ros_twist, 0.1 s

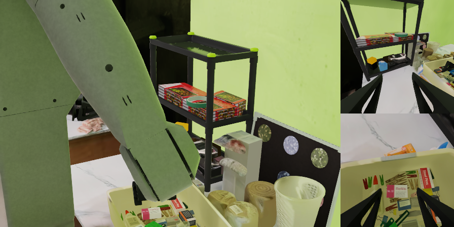R 338 -17 82, 26 61 -75, 93 -37 2, 72. L 339 324 261, 88 -46 -10, -47 -88 0, 58. Camera -230 -984 743, 51 79 -34, 84 -55 0

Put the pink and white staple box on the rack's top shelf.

right_twist: {linear: {x: 0.000, y: 0.007, z: -0.081}, angular: {x: 0.04, y: -0.01, z: 0.00}}
right_gripper: {position: 0.073}
left_twist: {linear: {x: 0.000, y: 0.000, z: 0.000}, angular: {x: 0.00, y: 0.00, z: 0.00}}
left_gripper: {position: 0.058}
